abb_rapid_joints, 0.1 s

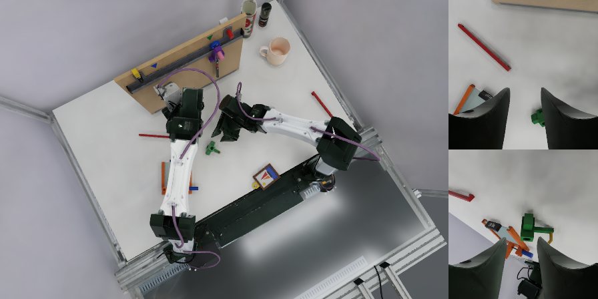R joints 33 106 69 -26 -16 85, 318 -9 65, 24 46 -85, -69 -54 -48, 38. L joints -36 117 112 -59 -27 -34, 414 87 162, 58 16 -80, 13 -99 -11, 39. Camera 166 55 958, 10 -6 -99, -49 -87 1
T_ROB_R: MoveAbsJ [32.8,106.4,69.1,-25.8,-15.7,85.2], vmax, fine, tool0;
T_ROB_R: g_MoveTo 37.7;
T_ROB_L: MoveAbsJ [-35.5,117.0,111.6,-59.2,-27.2,-34.3], vmax, fine, tool0;
T_ROB_L: g_MoveTo 38.9;

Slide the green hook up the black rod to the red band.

T_ROB_R: MoveAbsJ [34.2,109.5,70.8,-28.0,-16.4,87.7], vmax, fine, tool0;
T_ROB_R: g_MoveTo 37.8;
T_ROB_L: MoveAbsJ [-35.6,117.8,111.9,-59.6,-27.5,-34.6], vmax, fine, tool0;
T_ROB_L: g_MoveTo 38.7;
